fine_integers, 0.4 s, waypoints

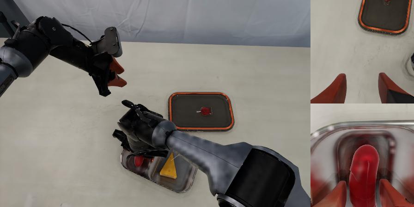R 254 54 23, 1 0 -100, -35 -94 -1, 39. L 415 117 186, 20 -53 -83, -96 -27 -6, 37. Camera 64 2 648, 50 2 -86, 5 -100 0
25408,5412,2279,-30859,5649,-89,3850,41465,11726,18581,21625,-16806,7215,3732

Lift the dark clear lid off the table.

25326,5462,4925,-30672,5580,-274,3815,41472,11733,18583,21629,-16809,7218,3784
